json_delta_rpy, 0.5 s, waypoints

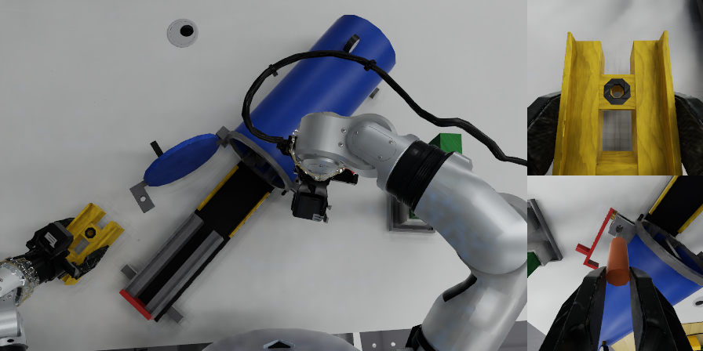R 277 -60 187, 5 -1 -100, 23 97 1, 17. L 216 296 46, 52 -50 -70, -69 -73 1, 64. Camera 123 12 839, 23 -1 -97, -4 -100 0

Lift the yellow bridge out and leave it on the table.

{"right": {"position": {"x": 0.0, "y": 0.0, "z": 0.1}, "rotation": {"roll": 0.1, "pitch": 0.0, "yaw": -0.1}, "grip": 0.02}, "left": {"position": {"x": -1.4, "y": 7.3, "z": -10.6}, "rotation": {"roll": 1.0, "pitch": 0.4, "yaw": 0.8}, "grip": 0.60}}
